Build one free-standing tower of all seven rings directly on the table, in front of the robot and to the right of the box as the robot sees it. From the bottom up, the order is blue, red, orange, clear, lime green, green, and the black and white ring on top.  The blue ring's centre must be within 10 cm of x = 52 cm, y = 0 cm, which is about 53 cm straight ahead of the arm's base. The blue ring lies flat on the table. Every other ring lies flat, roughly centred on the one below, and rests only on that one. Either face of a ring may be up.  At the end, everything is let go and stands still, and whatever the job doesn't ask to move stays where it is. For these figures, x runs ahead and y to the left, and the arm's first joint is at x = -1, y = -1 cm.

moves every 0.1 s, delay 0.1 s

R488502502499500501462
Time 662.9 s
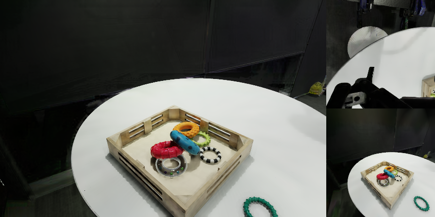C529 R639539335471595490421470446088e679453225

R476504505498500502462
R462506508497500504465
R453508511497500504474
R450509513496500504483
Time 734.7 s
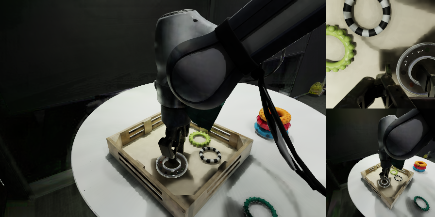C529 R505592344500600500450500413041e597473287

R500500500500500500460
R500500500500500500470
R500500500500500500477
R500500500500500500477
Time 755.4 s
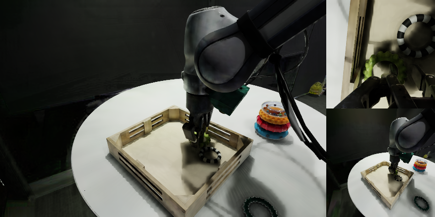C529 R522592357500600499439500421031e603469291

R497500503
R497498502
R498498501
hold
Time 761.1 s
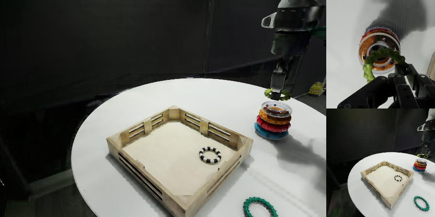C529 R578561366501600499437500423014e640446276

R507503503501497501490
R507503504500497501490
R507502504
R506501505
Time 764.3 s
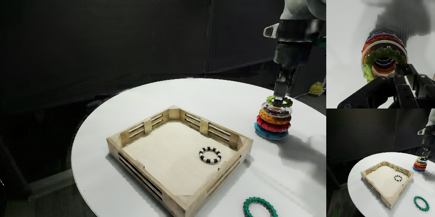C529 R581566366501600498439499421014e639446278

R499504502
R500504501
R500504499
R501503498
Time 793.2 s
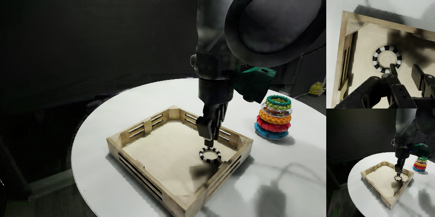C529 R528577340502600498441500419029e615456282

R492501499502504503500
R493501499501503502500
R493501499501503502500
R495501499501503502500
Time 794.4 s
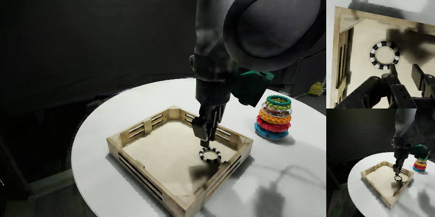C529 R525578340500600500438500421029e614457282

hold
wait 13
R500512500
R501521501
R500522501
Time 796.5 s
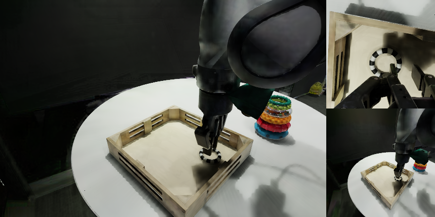C529 R527584339500600500438500421029e613458283

R495520504
R495516504
R495515504
R495514504
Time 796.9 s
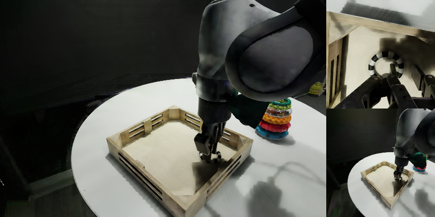C529 R527588339500600500438500421029e611459284

R496515503
R496515503
R496512503
R496510503
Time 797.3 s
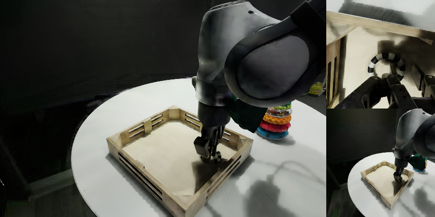C529 R527590339500600500438500421029e610460284

R496507503
R496506503
R496506503
R496506503
R496506503
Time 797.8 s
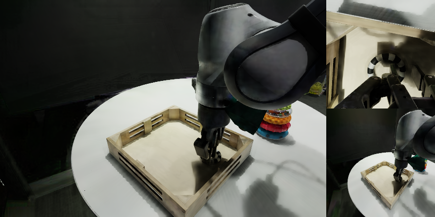C529 R527591339500600500438500421029e610460284

R496505503
R496502503
R496500503
R497499502
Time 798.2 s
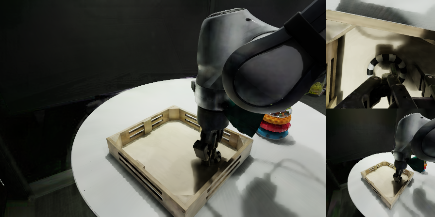C529 R526593340500600500439500421029e609461285

R498499501
hold
hold
R501500498
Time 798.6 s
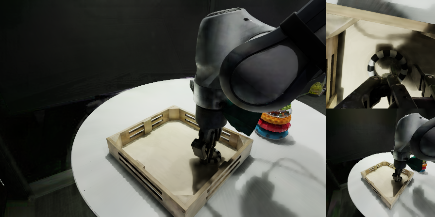C529 R526593341500600500438500421029e609462285

R501500498
R501500498
R501499498
R501499499
R502499499
R502499499
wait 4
R500499500500500500470
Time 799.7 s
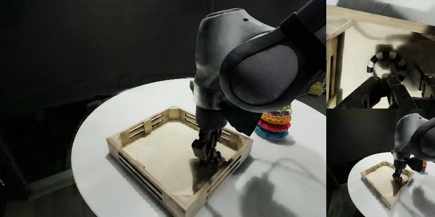C529 R526593340500600500439500421029e609462285

R500499500500500500470
R500499500500500500474
R500499500500500500483
R501500500500500500489
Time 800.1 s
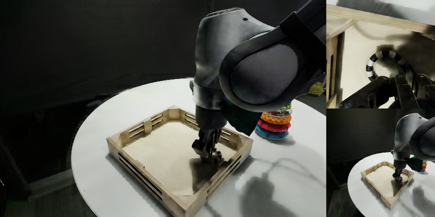C529 R526593340500600500439500421011e609462285

R501500500500500500489
R501500500500500500489
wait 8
R500490499
R500481499
R501460500
R501443500
R508431504
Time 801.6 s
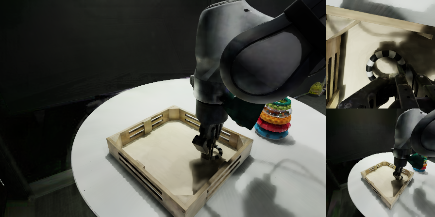C529 R526588340500600499438500421011e611460284

R516427507
R532436515
R546446522
R552465525
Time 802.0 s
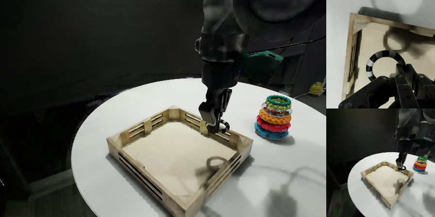C529 R530567343500600499439499421011e620453280

R554480523
R551489520
R536496511
R535496511
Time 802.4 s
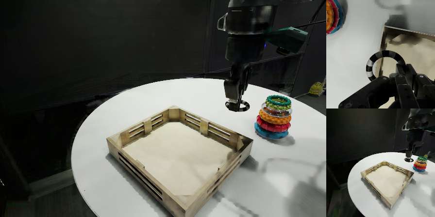C529 R544559351500600499438499421011e629449278

R536494512
R542492516
R534493513
R537492514
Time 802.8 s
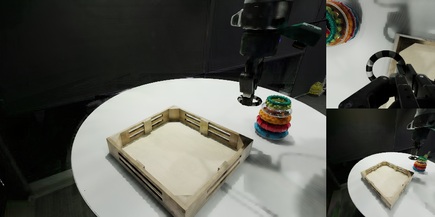C529 R554557355500600498438498421011e633447277

R538492515
R544491518
R535493514
R535495514
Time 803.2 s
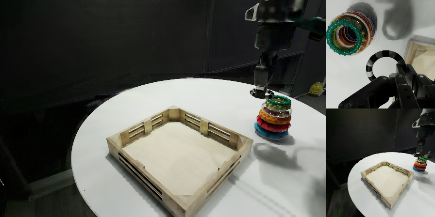C529 R564555359499600498438498421011e638446276

R533497512
R532498512
R531499512
R527499511
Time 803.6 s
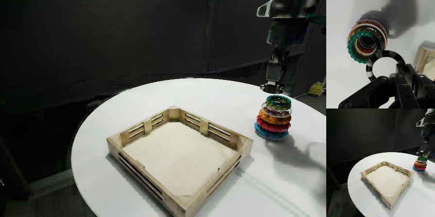C529 R572554363499600498438498421011e641445275

R519499507
R515502505
R512505504
R512507504502499498490
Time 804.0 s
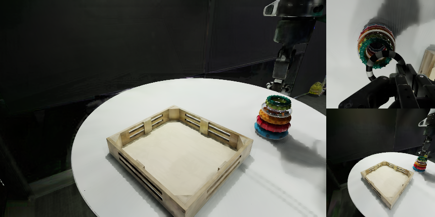C529 R577554365499600498438497421011e643445275

R512508506503499499490
R512508507503499499490
R511509508503500499490
R509508509504500499490
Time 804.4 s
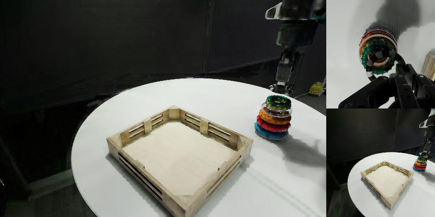C529 R579555365500600496439497421011e643445275

R506507509504500500490
R504505509504500500490
R503504508504500500490
R502504508504500500490
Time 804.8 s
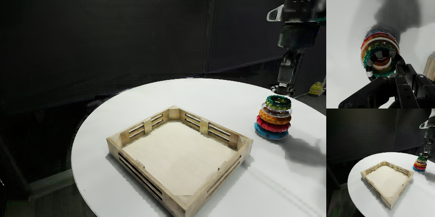C529 R580556365500600496438497421011e643445275

R502504508504499500490
R502503508504499500490
R502503507504500500490
R502502504
hold
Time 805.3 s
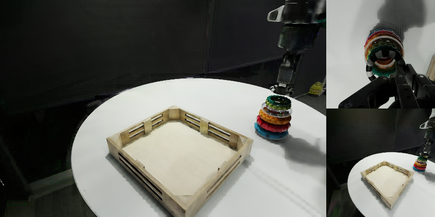C529 R581557367500600499439499421011e643445275

hold
R499499499
R498498499
R499498499
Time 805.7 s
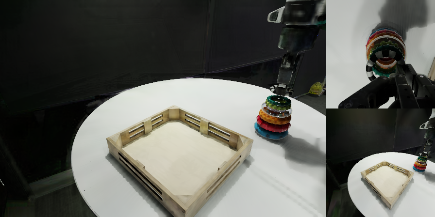C529 R581558367500600500439500421011e643445275

hold
hold
hold
hold
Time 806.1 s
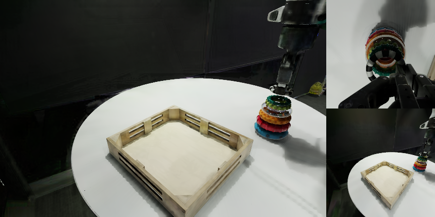C529 R581557367499600500439500421011e643445275

hold
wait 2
R500504499
R500507499
R500510499
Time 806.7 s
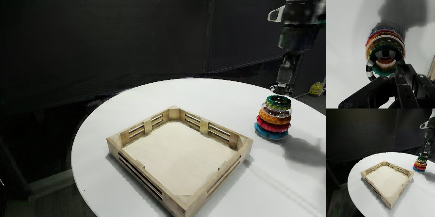C529 R581557367500600500438500421011e643445275

R499511500
R498512501
R497512502
R497510503
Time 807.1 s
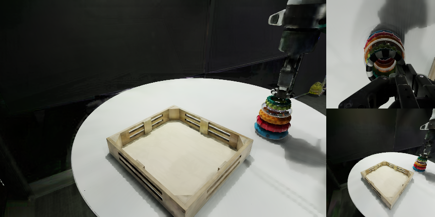C529 R582559366500600500438500421011e643445275

R497508504
R497506505
R497505505
R497505504
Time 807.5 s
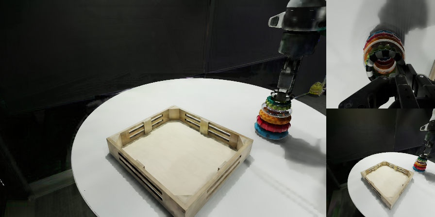C529 R582561366500600500439500421011e643445275

R497503504
R498501503
R498499502
R498498502
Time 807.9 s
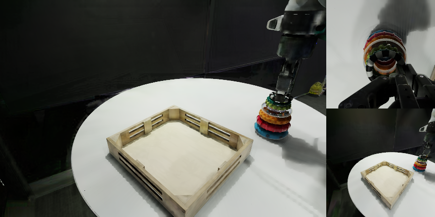C529 R581562366500600501439500421011e642445276

R498498502
R499499501
hold
hold
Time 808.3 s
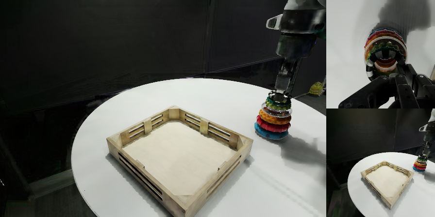C529 R581562367500600501439501421011e642445276

hold
hold
hold
hold
R501499499499499499518
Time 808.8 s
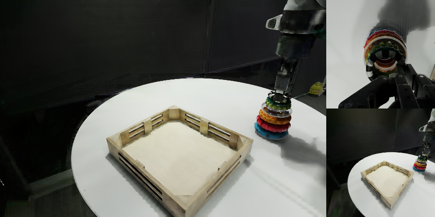C529 R581562367499600501438500421011e642445276

R501499499499499499518
R501499499499499499518
R501500499499499500509
hold
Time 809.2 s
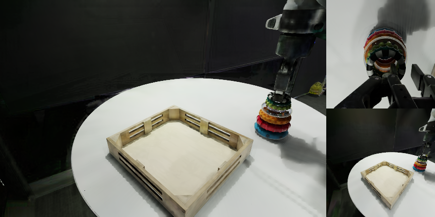C529 R581562367500600500438500421028e642445276

hold
hold
hold
hold
hold
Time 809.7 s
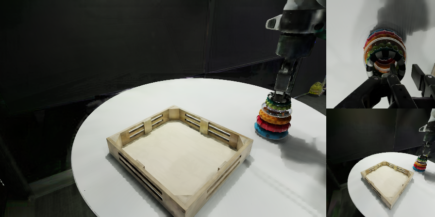C529 R581562367500600500439500421029e642445276

hold
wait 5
R499492500
R499484500
R500467500
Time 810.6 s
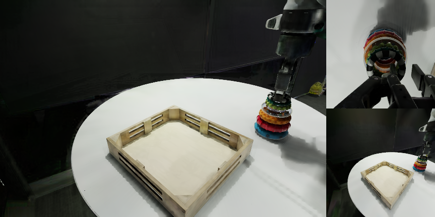C529 R581561367500600499439499421029e642445276

R500453499
R501450498
R502452497
R503468496
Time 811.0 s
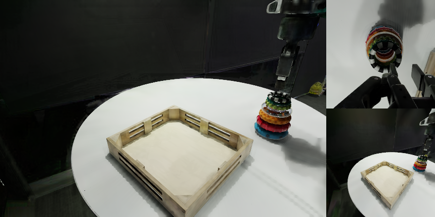C529 R580550368499600499439498421029e644445274

R504483496
R504494497
R504499498
R503499498
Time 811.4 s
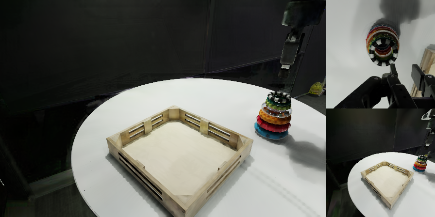C529 R580544367498600499439498421029e646444272

R503499498
R503499498
R504499499
R503499499
R503499498
R502499498
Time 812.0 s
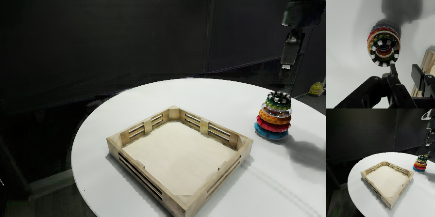C529 R580544367500600499440499420029e646444272

R501500497
R501501498
hold
hold
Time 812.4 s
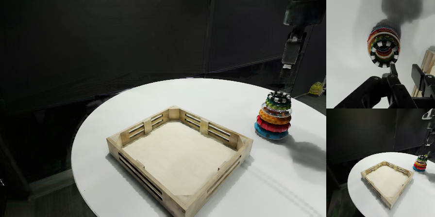C529 R581544367500600499439499421029e646444272

hold
hold
hold
hold
